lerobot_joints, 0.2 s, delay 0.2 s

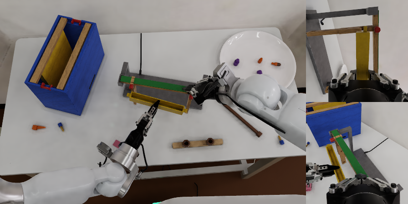R joints 3 32 -49 107 76 -41 2, 526 -83 234, 43 50 -75, 76 -65 -1, 0. L joints 19 -48 70 -100 -151 -39 35, 501 3 171, 85 -52 -2, -2 -8 100, 28. Camera 108 26 1081, 40 -1 -91, -2 -100 0
{"right_j1.pos": 2.9, "right_j2.pos": 31.7, "right_j3.pos": -48.5, "right_j4.pos": 107.5, "right_j5.pos": 76.2, "right_j6.pos": -41.4, "right_j7.pos": 2.2, "right_grip.pos": 0, "left_j1.pos": 18.8, "left_j2.pos": -47.8, "left_j3.pos": 69.7, "left_j4.pos": -99.6, "left_j5.pos": -150.7, "left_j6.pos": -38.7, "left_j7.pos": 34.5, "left_grip.pos": 31}

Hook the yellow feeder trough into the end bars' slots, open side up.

{"right_j1.pos": 10.0, "right_j2.pos": 33.0, "right_j3.pos": -55.9, "right_j4.pos": 106.1, "right_j5.pos": 80.3, "right_j6.pos": -40.1, "right_j7.pos": 4.5, "right_grip.pos": 0, "left_j1.pos": 25.7, "left_j2.pos": -50.9, "left_j3.pos": 61.0, "left_j4.pos": -97.7, "left_j5.pos": -148.7, "left_j6.pos": -38.8, "left_j7.pos": 33.2, "left_grip.pos": 0}
